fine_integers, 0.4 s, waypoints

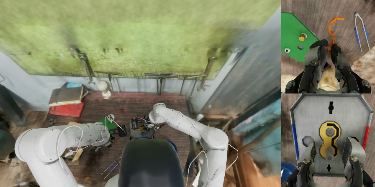R 428 -13 107, -7 42 -91, 99 15 -1, 54. L 313 184 162, 8 -12 -99, -94 -34 -4, 6. Camera 78 20 1211, 49 -1 -87, 1 -100 2
42785,-1341,10663,-18094,-21122,-3937,5361,31262,18428,16221,25221,-17707,2122,563

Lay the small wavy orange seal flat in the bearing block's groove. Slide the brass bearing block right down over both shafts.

41603,-984,14729,-17831,-21633,-5238,5424,31277,18428,16222,25218,-17712,2130,0
